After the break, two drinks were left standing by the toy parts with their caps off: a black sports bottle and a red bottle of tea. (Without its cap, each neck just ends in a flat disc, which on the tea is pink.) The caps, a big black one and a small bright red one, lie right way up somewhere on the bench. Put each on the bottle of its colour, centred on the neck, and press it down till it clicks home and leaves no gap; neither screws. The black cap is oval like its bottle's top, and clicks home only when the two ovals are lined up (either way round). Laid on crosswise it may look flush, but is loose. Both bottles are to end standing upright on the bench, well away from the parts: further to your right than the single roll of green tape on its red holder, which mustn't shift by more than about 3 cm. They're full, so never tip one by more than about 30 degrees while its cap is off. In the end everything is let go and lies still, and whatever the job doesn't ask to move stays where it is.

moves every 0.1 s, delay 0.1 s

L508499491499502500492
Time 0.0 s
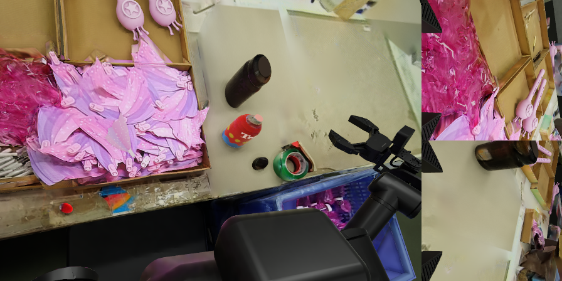C565 R685678324457558569584498554108e658661214 L434684299525558578595501469108e464669183

L516497483497504501492
L526496471495507501479
L533495463495509502482
L538497456494510503472
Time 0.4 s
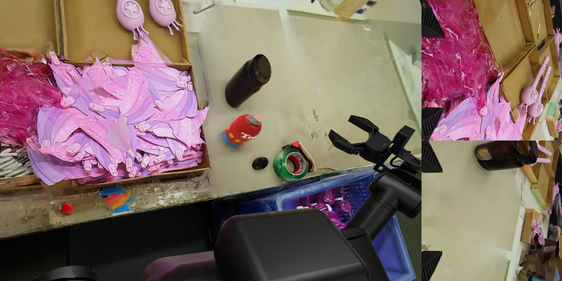C565 R685678324457558569584498554108e658661214 L443683290530562573592500462094e466666176

L542498452493512503480
L543501450492513504475e512471457
L542504450492514505484e513466456
L540511450492516506485
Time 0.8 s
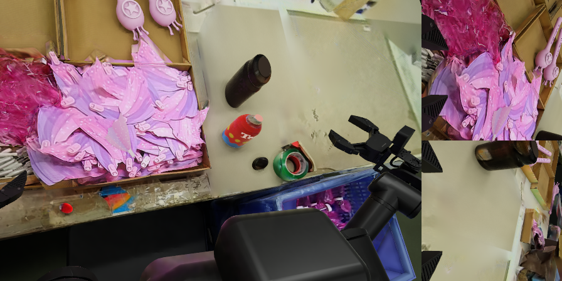C565 R685678324457558569584498554108e658661214 L460682271538570560584500446064e471657161

L540517451492517506492
L538528459493512505495
L537535468494508503500e508459472
L532539483496501501500e501466481
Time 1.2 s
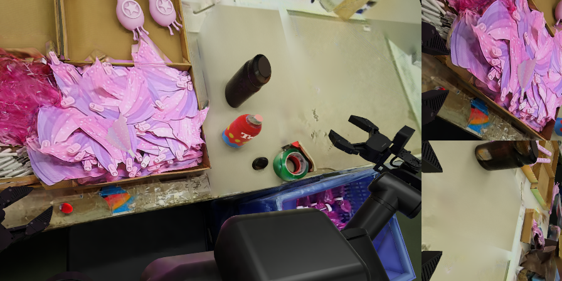C565 R685678324457558569584498554108e658661214 L475691254542579546572502431053e478644147

L527541492497495500500
L522533500499493498500
L516526504499493497500e496495499
L508514503500496498500e489494499
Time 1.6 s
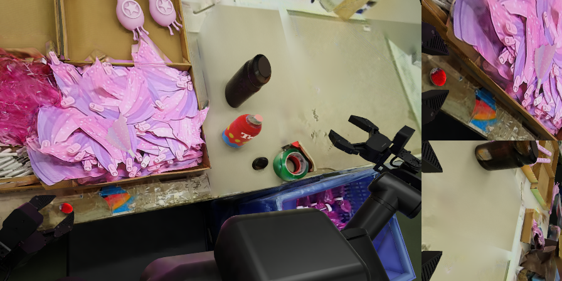C565 R685678324457558569584498554108e658661214 L484707253537580547578501437053e480637143

L504504498
hold
hold
hold
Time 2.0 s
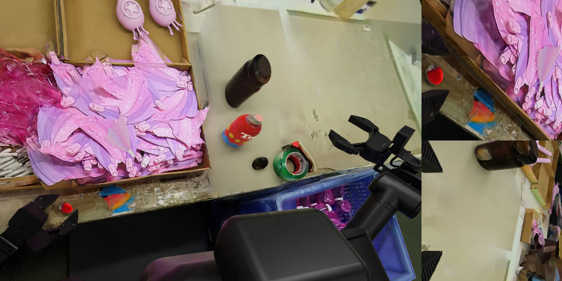C565 R685678324457558569584498554108e658661214 L485708253538580547578500437053e478636143

L502509500
L505518500
L505513500499500500464e490497502
L503504500499500500464e490496501
L501500499500500500473
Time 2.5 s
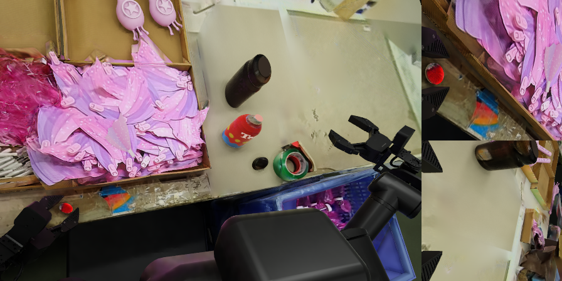C565 R685678324457558569584498554108e658661214 L486712253537580547578500437039e476636143

L501501499500500500482
L500501499500500500482
L500501499500500500482
hold
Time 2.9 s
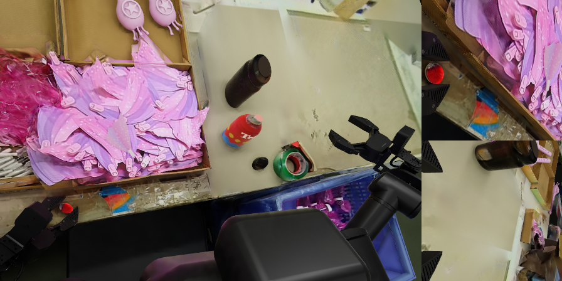C565 R685678324457558569584498554108e658661214 L486712253537580547578500437035e476635143

hold
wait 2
L498489499501504498490
L496478498503508497490
L491460500506515496490
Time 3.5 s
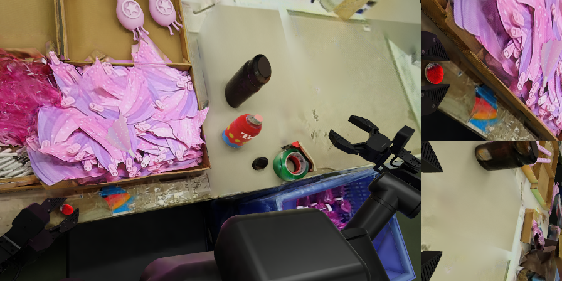C565 R685678324457558569584498554108e658661214 L486709252542578546575499434035e474634143

L490448498507519494490e470486505
L491444511507518496490e462495513
L498446519506518496490
L513453539506512497490
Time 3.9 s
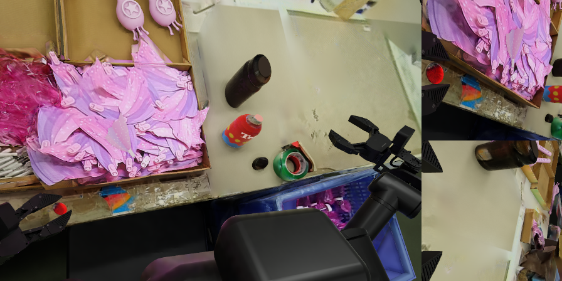C565 R685678324457558569584498554108e658661214 L485689253560570539556497417035e463632148

L521464552503505500490
L536470552502503501490
L543476549502502502490
L548480540502502502490
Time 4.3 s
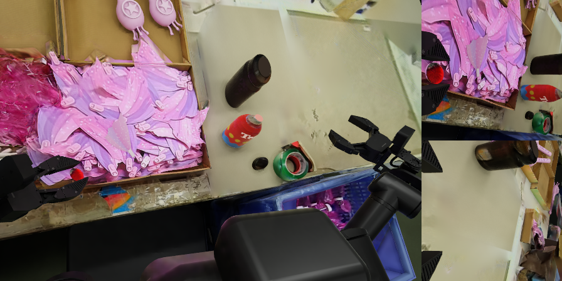C565 R685678324457558569584498554108e658661214 L495676272563568537552498415035e444640167

L549482535502502503490
L545485526501502502490
L538486521501503502490
L532488517502502502490e495505561
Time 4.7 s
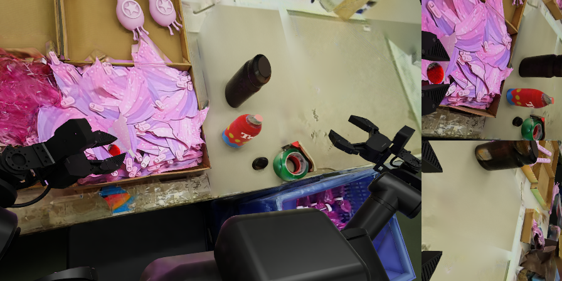C565 R685678324457558569584498554108e658661214 L513672285562570536552498415035e434647197

L528489516502501502490e501504555
L526492513
L527491513501501501490
L530490512
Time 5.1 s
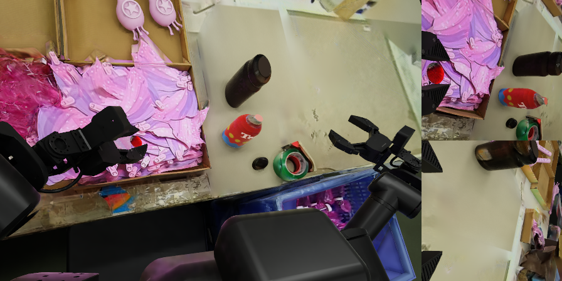C565 R685678324457558569584498554108e658661214 L525670290560572535552499414035e436651219

L531489513501502501490e506488549
L532491515e508484550
L535493515500500502490
L544492514499501502490
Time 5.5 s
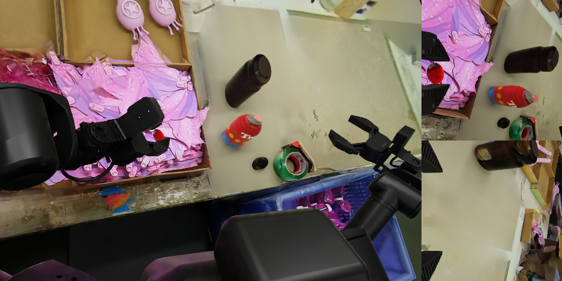C565 R685678324457558569584498554108e658661214 L538667295559573535551499414035e442649240

L549492514499501502490e518471553
L557493515499501503490e526467554
L562494514499501504490
L566493513499501504490
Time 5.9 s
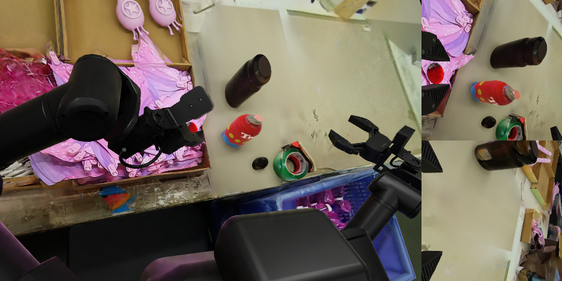C565 R685678324457558569584498554108e658661214 L560664301557575533551499414035e454641261

L567493513499501504490
L563493513499501503490e553471535
L558493513499500503490e549468527
L542495511499500503490
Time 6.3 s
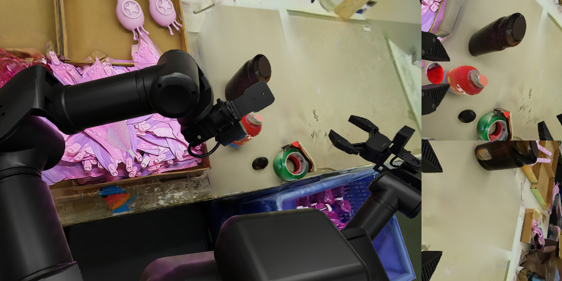C565 R685678324457558569584498554108e658661214 L587662306553579531551499414034e476632278

L531496507
L515497505
L505497501e502492503
L500497501e498493502
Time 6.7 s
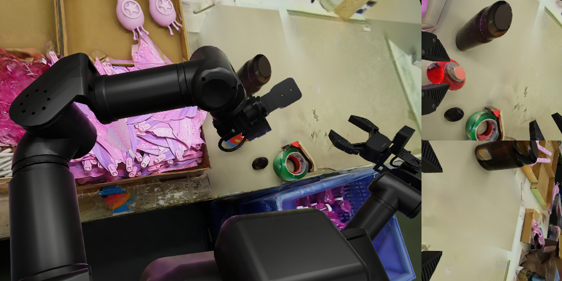C565 R685678324457558569584498554108e658661214 L598661309552580530550500414034e487626282

L499497501
L500497500
L500497500
L500498500
hold
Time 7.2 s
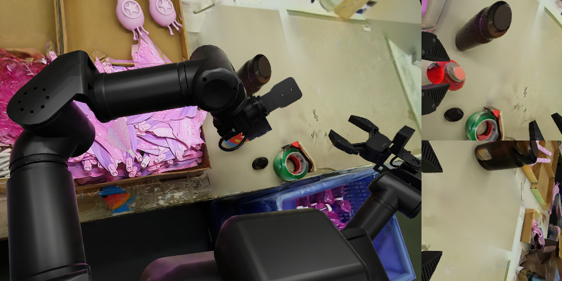C565 R685678324457558569584498554108e658661214 L597661309552580530550500414034e487625282

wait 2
L512500507
L523500513
L527501514
L525502514e523481505
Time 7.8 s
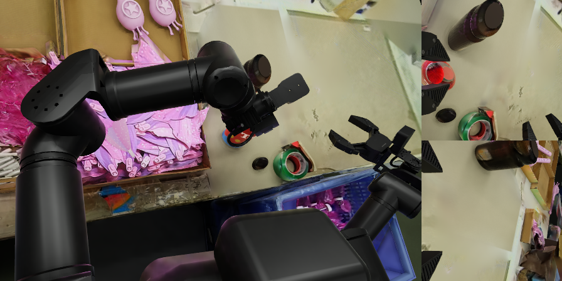C565 R685678324457558569584498554108e658661214 L605660313552580530550500414034e492623283

L514505508e510484504
L503507504
L499510500
L499509500
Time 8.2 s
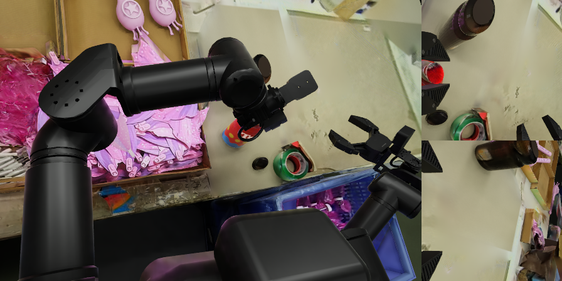C565 R685678324457558569584498554108e658661214 L609662315552580530550500414034e495619284

L499509499e497495501
L500508499e497492501
L499507501
L499507500
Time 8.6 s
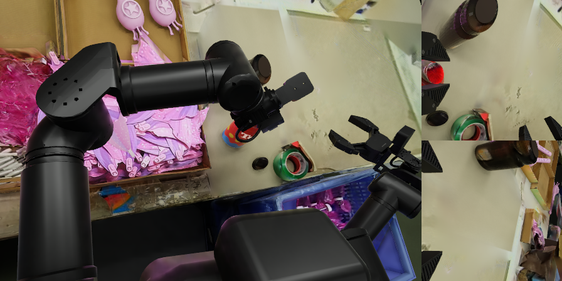C565 R685678324457558569584498554108e658661214 L609664315553579530550499414034e494618284

L496513498
L494519497
L494518496e496501500
L494517495499501504490e498499500
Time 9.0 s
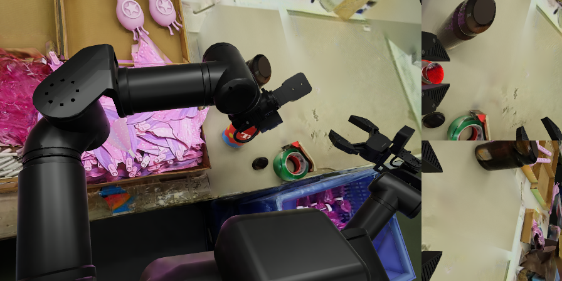C565 R685678324457558569584498554108e658661214 L609664316555577532551499414034e493619284

L493517495499501505490
L494517495499501504490
L494517495499501504490
L494517494498501504490
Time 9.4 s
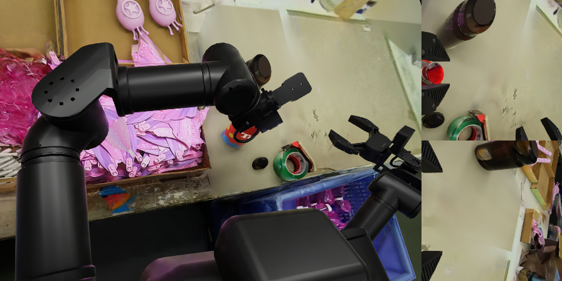C565 R685678324457558569584498554108e658661214 L609664316554578532551499414034e493618284

L494517494498501504490
L493517494499501504490
L493517494499501504490
L494517494499501504490
L494517495498501504490
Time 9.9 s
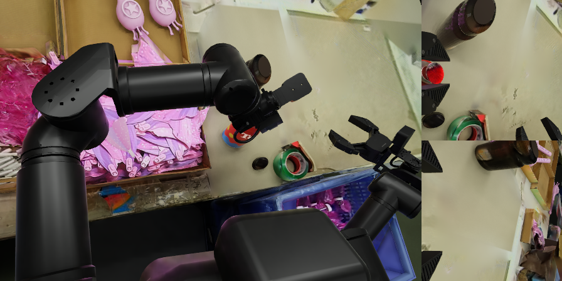C565 R685678324457558569584498554108e658661214 L609664316554578532551500414034e493618284

L494517495498501504490
L493517495499501504490
L493517494499501504490
L493517494499501504490
L494517495498501504490
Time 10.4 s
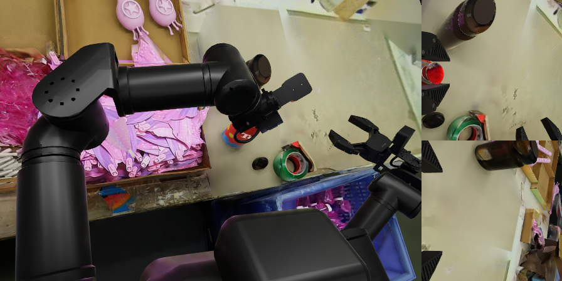C565 R685678324457558569584498554108e658661214 L609664316554578532551500414034e493618284

L494517495498501503490
L493517495499501504490
L493517494499501504490
L493517495498501504490
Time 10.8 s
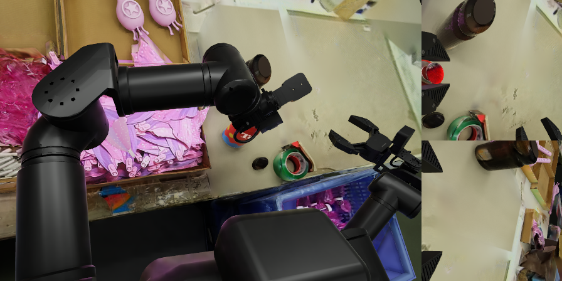C565 R685678324457558569584498554108e658661214 L609664316554578532551500414034e493618284

L494517495498501504490
L494517495498501504490
L493517494499501504490
L493517494499501504490
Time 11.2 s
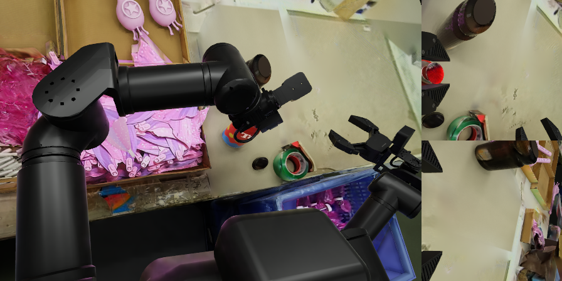C565 R685678324457558569584498554108e658661214 L609664316554578532551500414034e493618284

L493517494499501504490
L494517495498501503490
L494517495498501503490
L493517495498501504490
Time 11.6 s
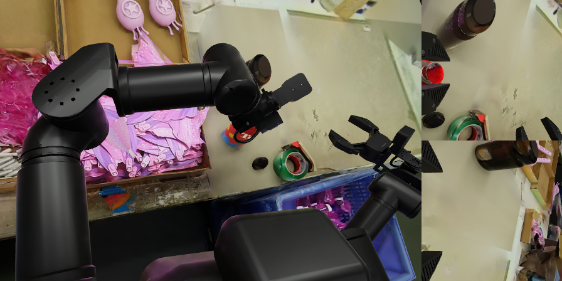C565 R685678324457558569584498554108e658661214 L609664316554578532551500414034e493618284

L493517495498501504490
L493517495499501504490
L493517495499501504490
L493517495499501504490
L496507497499501504490
L499497499498501504490
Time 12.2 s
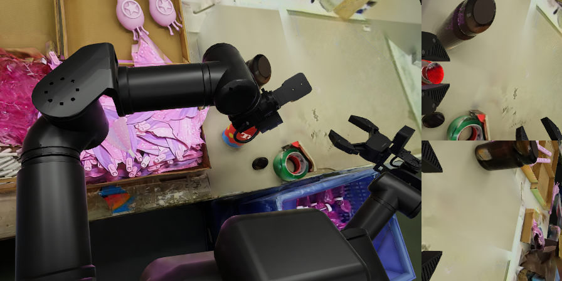C565 R685678324457558569584498554108e658661214 L609664316554578532551499414034e493618284

L498496499499501503490
L498495499
L499498499
L499499500e498495501
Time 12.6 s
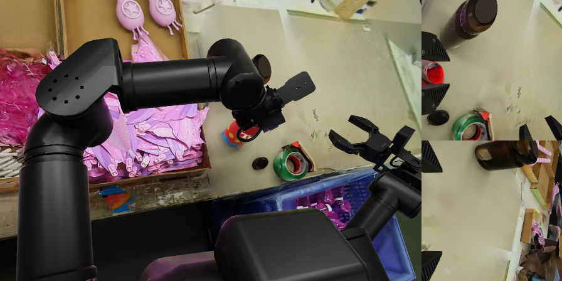C565 R685678324457558569584498554108e658661214 L609663315552580530550500413034e494615285

Le498495501
hold
L500502500
hold
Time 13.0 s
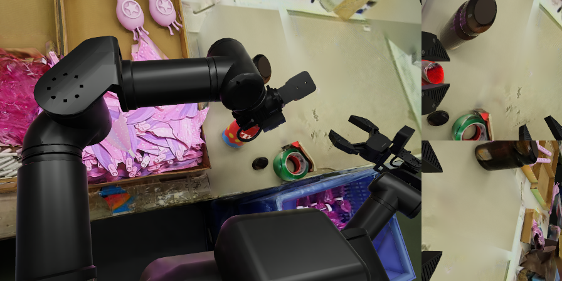C565 R685678324457558569584498554108e658661214 L608663315552580530550500413034e494614285

hold
L500503499
L500504499
L500505499
L500505500
L500504500
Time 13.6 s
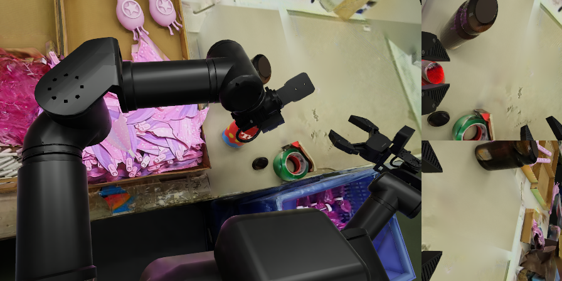C565 R685678324457558569584498554108e658661214 L608664315552580530550500413034e494615285

L499504500e497494501
L499505499e496493501
L498507499
L496513498
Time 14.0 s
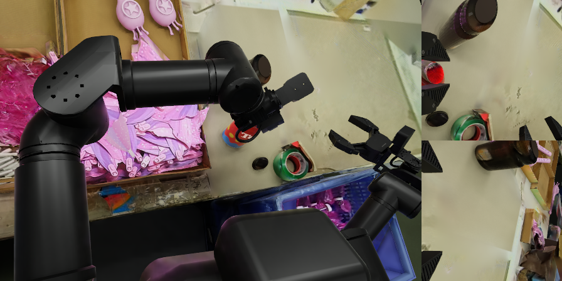C565 R685678324457558569584498554108e658661214 L609664315552580530550500414034e493614285

L493518496
L493517495
L494516495
L495514496
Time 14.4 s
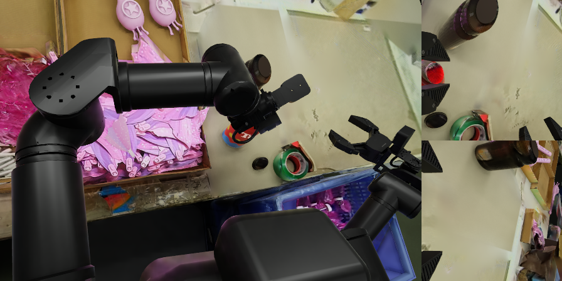C565 R685678324457558569584498554108e658661214 L609665315553579531551500414034e491615285

L495513497
L495513497
L495512497
L495512497
L495513497
L495513497
L495512497
L495512497
L495513497
L495513497
L498502498
L500492500
L500493501
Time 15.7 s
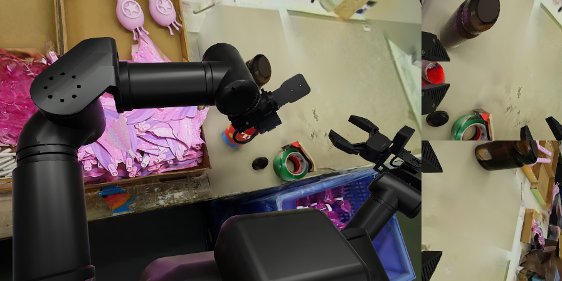C565 R685678324457558569584498554108e658661214 L608666315552580530550499414034e492614285

L501494503
L502496502
L502496502
L502496501
L502496501
L502496501
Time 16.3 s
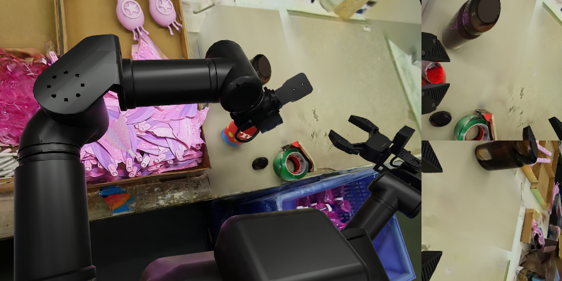C565 R685678324457558569584498554108e658661214 L608665315551581529550500413033e493613285

L502497501
L501498501
hold
hold
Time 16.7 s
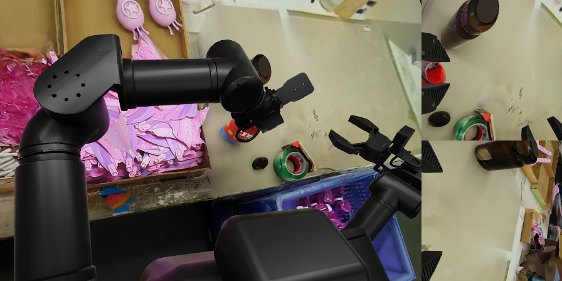C565 R685678324457558569584498554108e658661214 L608664315551580530550500413032e493612285

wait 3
L500502500
L500506500
L500506499500500500540
L499506498499500500540
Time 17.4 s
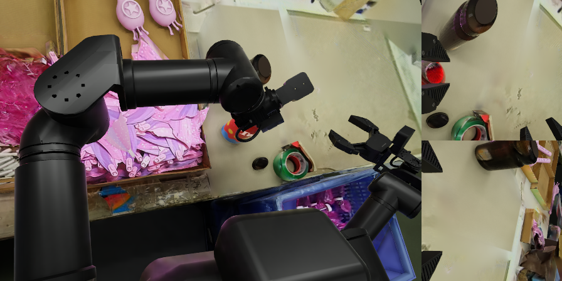C565 R685678324457558569584498554108e658661214 L609664316552580531550501414035e493613285

Re505495494 L498506497499500501540
Re506495494 L497506498499500501528e498495500
R500502498 L492494495499500501516e494489501
L486484494500500502508
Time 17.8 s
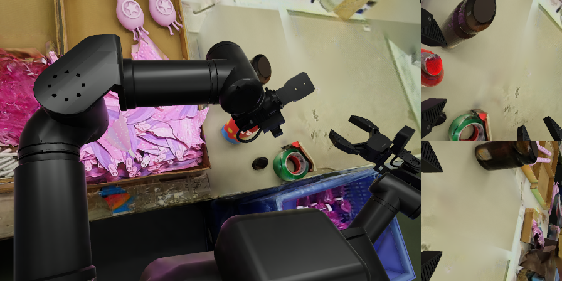C565 R685678324457558569584498554108e659660213 L609664315553580530551499414081e492612285

R487498497499497500500 L476481496
R475496493498494499500 L466486495501499500500
R458494487498489498500 L449494496501497499500
R447494483497486498500 L439497492501497498500
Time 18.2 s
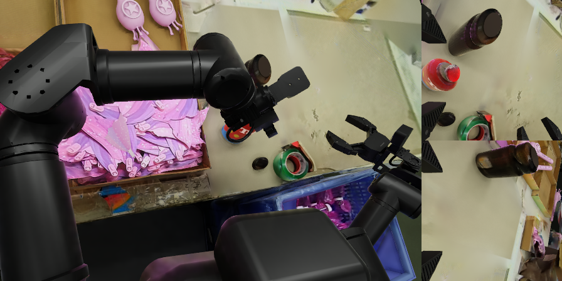C565 R678677322454560566581498559108e659660211 L597656314552579532552501415086e481609283

R439493480496484498500e507489478 L432500492500496498500
R435492479496483497500e511485479 L432499490500497498500
R434494477495483496500 L432499491501497498500
R433493477496483496500 L432499492501496498500e443513456
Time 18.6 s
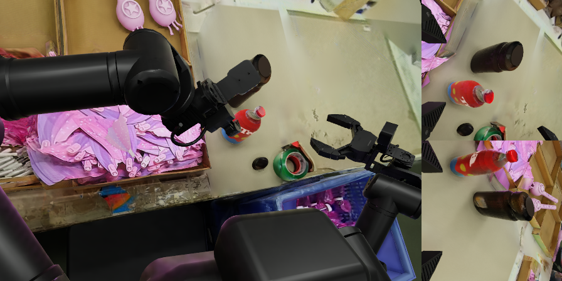C565 R650673313442565548563499578108e661656204 L565654312553576538558501418086e452612270

R437492479497483496500 L436500491500497499500e451512454
R441493481497484497500e516484500 L440500491500497498500
R455495485497488497500e516484501 L455500493500497498500
R468498487498491497500 L467502494
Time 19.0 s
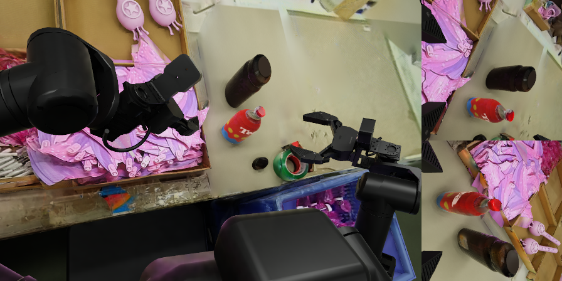C565 R629670307437569535547499588108e664653203 L543653310553574541561501421086e435615255

R482499493499495499500 L485502495
R493501497 L495502497
R498501499 L501503496
R498501499 L501503497
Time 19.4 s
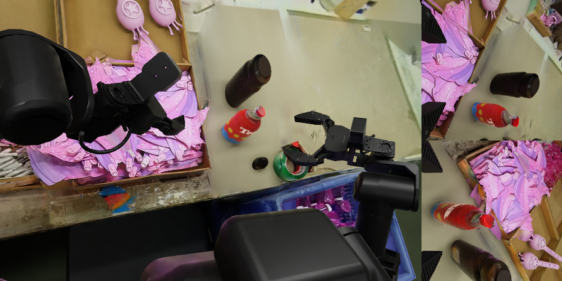C565 R624670305436571530542500591108e666651204 L537653310552574542562501422086e430614248

L501503497
L501503497
L500503497
L500502498
hold
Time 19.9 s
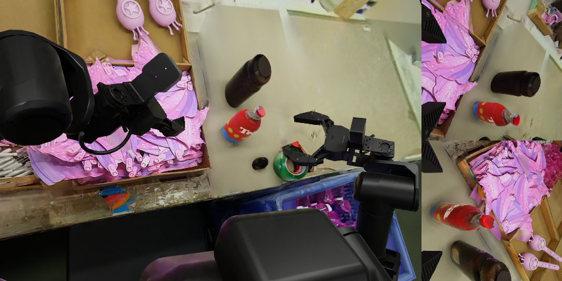C565 R623670304436571530542500591108e666651204 L537653309553574541562500421086e430614248

hold
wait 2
R493508506
R485516512500501500500
R475526519500502500500
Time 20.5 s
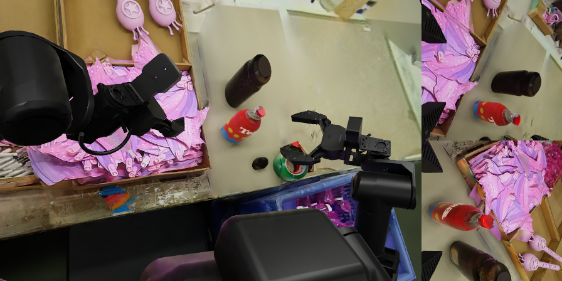C565 R621672306436571530542500591108e666652205 L537653309553575541562500421086e430614248

R467533524500503500500
R465534520
R468531516
R475525513
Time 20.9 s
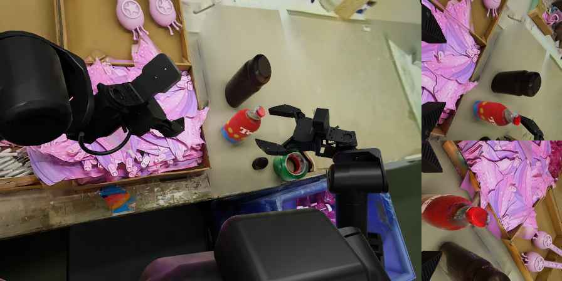C565 R609685314437571532545500589108e664655211 L537653309553575541562500421086e430614248

R480520510
R489510506500500501460
R496503502500500501460
R501499502501500500460
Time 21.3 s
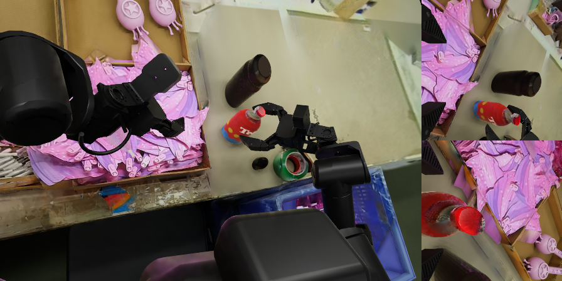C565 R602692317437571531545500589089e662658214 L537653309553575541562500421086e430614248

R501500502500501500460
R501500502500501500460
R501500502500500500460
R501500501500500500460
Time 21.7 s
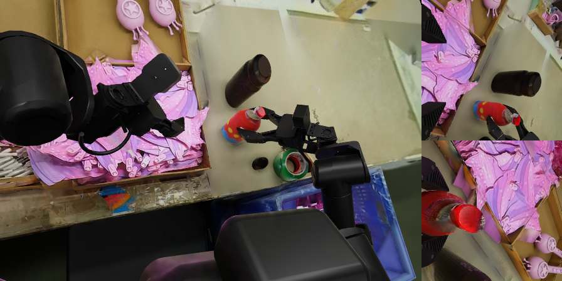C565 R602692318437571532545500589062e662658215 L537653309553575541562500421086e430614248

R500500501500500500460
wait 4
R502487500
R503475500
R515458502502502500490
